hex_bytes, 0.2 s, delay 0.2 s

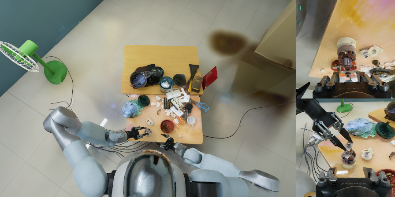R 72 1242 175, -61 65 46, 60 0 80, 62. L -14 1262 233, 77 56 29, -35 0 94, 38. Camera 1354, 0 93 36, 100 0 0

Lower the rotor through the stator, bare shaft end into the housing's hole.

80080080080080080065C82C80181A7F98007F7C06
